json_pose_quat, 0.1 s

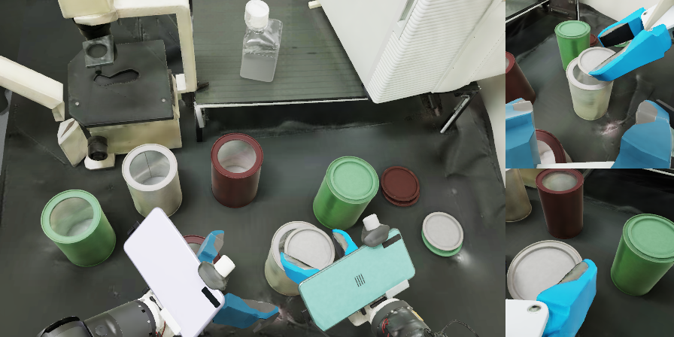R 252 -193 175, 76 26 -59, 33 -94 1, 82. L 211 -65 202, 37 -74 -56, -89 -45 0, 94. Camera 21 -6 923, 46 -13 -88, -15 -99 7
{"right": {"position": [0.252, -0.193, 0.175], "rotation": [0.072, -0.880, -0.152, -0.445], "gripper": 0.082}, "left": {"position": [0.211, -0.065, 0.202], "rotation": [0.246, 0.753, -0.465, 0.397], "gripper": 0.094}}

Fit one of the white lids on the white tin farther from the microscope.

{"right": {"position": [0.257, -0.190, 0.165], "rotation": [0.072, -0.883, -0.155, -0.437], "gripper": 0.076}}
